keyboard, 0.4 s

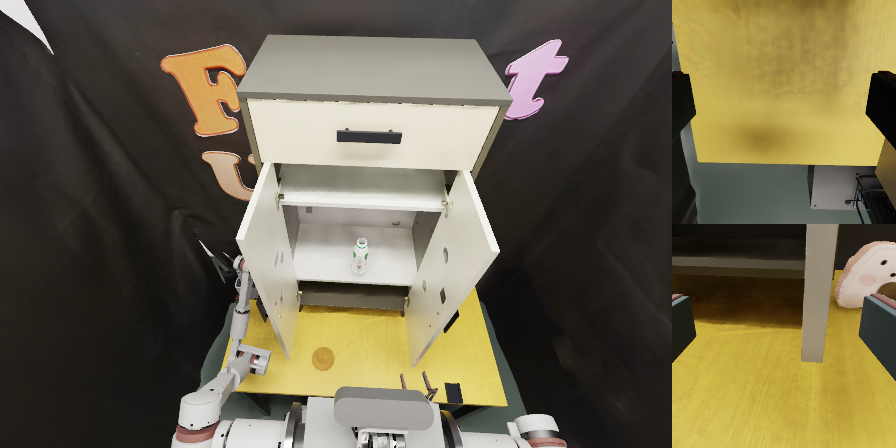R 288 1224 294, -10 17 98, 99 1 10, 77. L -315 1144 524, -1 100 -2, 100 1 -3, 78. Camera 1416, 0 77 64, 100 0 0

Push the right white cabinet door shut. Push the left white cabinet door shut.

R> d76 r13 w9 i3 q2 l2
